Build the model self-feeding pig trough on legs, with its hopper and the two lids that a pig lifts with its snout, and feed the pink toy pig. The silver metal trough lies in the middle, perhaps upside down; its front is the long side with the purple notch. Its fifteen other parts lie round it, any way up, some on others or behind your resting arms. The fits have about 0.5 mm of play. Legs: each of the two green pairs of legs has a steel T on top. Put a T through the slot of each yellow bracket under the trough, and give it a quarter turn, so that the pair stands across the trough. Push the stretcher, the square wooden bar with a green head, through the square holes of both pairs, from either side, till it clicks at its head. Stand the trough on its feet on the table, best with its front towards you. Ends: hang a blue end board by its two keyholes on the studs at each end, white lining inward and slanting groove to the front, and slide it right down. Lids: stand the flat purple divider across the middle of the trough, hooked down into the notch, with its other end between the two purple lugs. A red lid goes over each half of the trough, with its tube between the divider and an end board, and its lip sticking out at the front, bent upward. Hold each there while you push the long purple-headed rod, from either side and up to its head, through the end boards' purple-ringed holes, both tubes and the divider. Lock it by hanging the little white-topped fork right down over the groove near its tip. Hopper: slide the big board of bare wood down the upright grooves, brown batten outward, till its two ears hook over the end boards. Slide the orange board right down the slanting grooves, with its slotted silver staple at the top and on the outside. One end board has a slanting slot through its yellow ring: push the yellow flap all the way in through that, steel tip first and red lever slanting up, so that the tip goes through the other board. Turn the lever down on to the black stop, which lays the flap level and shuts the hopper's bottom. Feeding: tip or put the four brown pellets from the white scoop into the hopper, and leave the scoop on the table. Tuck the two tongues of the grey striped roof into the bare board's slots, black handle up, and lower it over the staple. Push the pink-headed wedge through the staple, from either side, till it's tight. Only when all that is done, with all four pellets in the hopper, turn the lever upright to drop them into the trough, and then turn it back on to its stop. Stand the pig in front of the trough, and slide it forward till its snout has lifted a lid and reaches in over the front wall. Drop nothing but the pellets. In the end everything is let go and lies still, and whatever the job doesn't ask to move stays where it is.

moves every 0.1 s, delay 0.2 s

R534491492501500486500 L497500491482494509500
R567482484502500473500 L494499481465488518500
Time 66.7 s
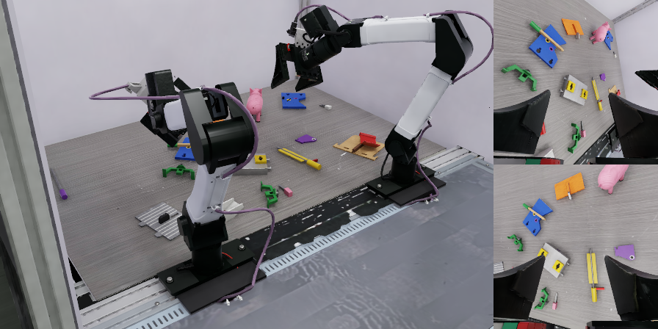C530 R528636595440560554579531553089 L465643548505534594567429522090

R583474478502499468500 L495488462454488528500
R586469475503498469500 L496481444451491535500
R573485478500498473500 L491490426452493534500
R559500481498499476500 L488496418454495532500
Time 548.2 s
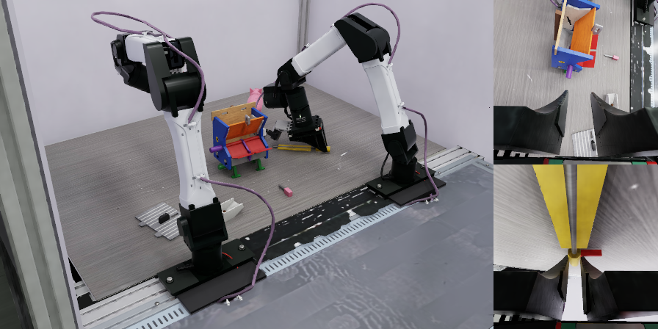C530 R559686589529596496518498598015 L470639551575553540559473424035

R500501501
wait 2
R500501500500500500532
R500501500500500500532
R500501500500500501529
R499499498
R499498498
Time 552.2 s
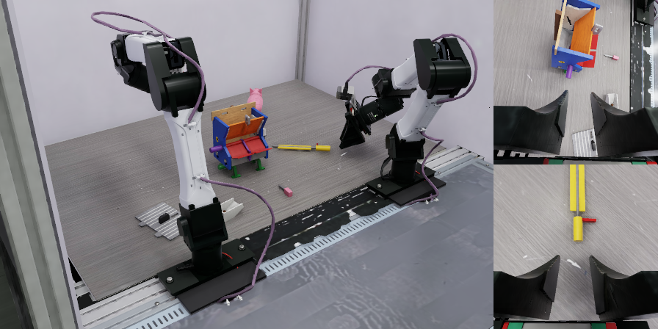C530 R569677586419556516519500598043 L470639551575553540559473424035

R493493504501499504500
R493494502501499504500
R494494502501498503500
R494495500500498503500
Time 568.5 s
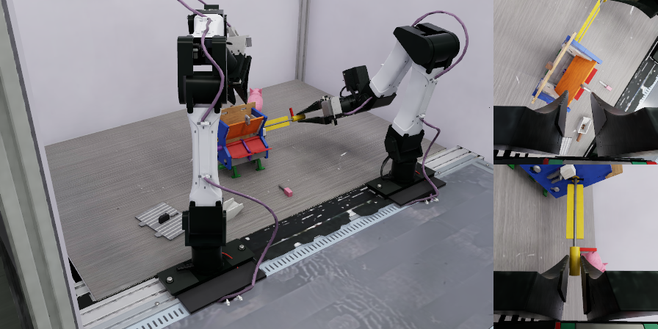C530 R539661595403522492477412541016 L497637567544579543586476455035

R497499501
R495498501501502500490
R494498502
R494498501
R494498501
R494498501
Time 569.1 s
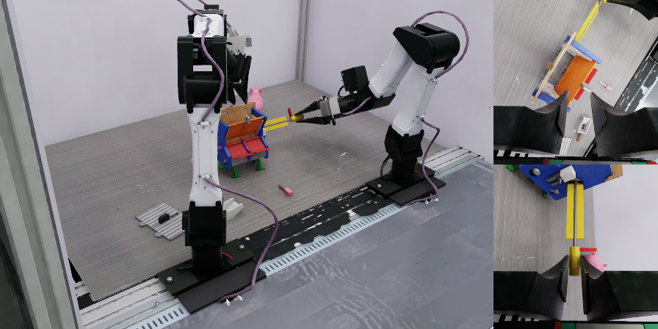C530 R538661594403522493477412541016 L497637567544579543586476455035

R494499499
R494499499501500500490
R494500497
R494500497500499500490
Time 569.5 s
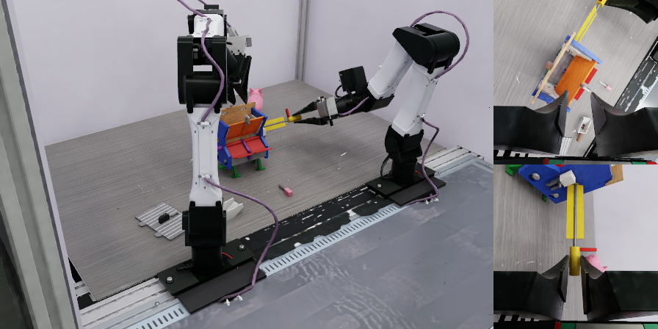C530 R536661592403522493477412541016 L497637567544579543586476455035

R496500498
R498500499
hold
hold
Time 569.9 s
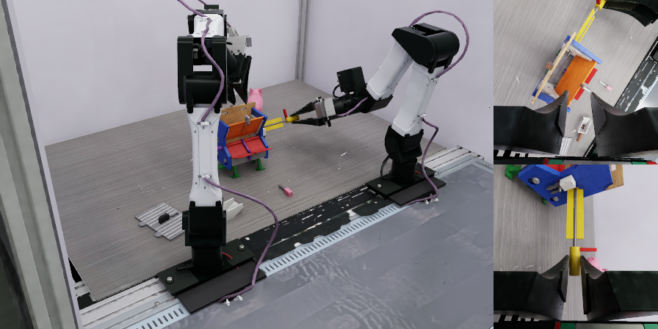C530 R535661592403522493477411540016 L497637567544579543586476455035

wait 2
R496499500500501500490
R494498500
R494498501501502501490
R494498501
R493498500
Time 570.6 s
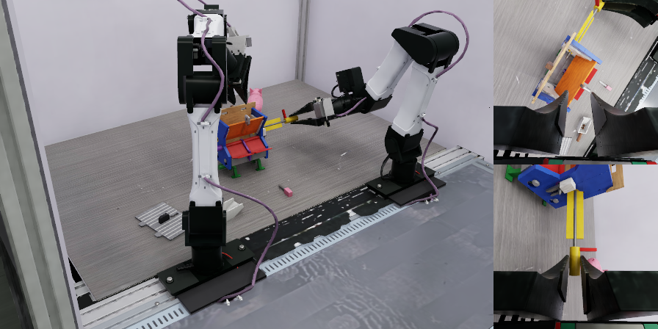C530 R533661591403522492477412541016 L497637567544579543586476455035

R494498500
R494498500
R494498500
R494498500
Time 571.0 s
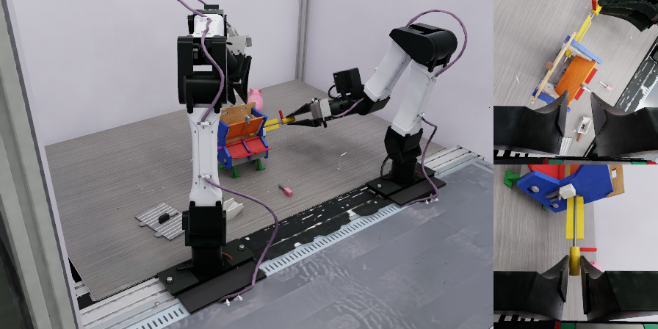C530 R531661590403522492477412541016 L497637567544579543586476455035

R494496502
R494494503
R493492505502502501490
R492490506503502502490
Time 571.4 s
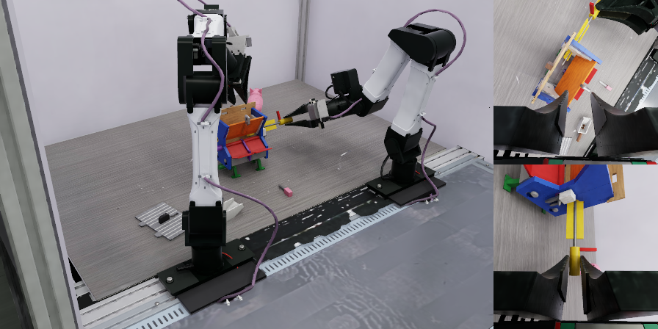C530 R529661589403522492477412541016 L497637567544579543586476455035

R492489507503502502490
R490489506503502502490
R489489505503502503490
R488489505503502503490
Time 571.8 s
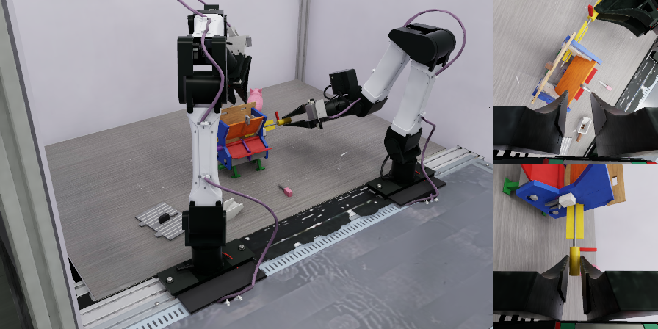C530 R528661588403522493477412541016 L497637567544579543586476455035

R488489505503502503490
R488489505503502503490
R489489505503502502490
R489489505502502502490
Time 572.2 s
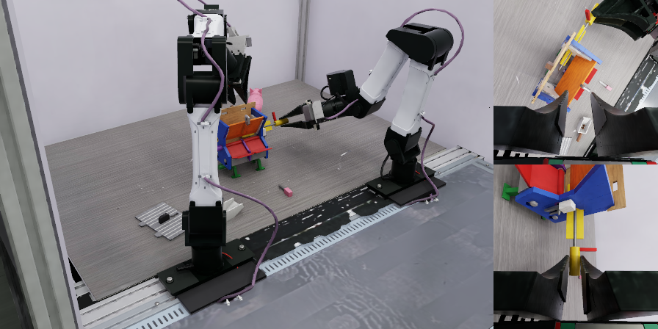C530 R526661586403522493477412541016 L497637567544579543586476455035

R489489504502502502490
R489489504502502503490
R488489504503502503490
R487489504503501503490
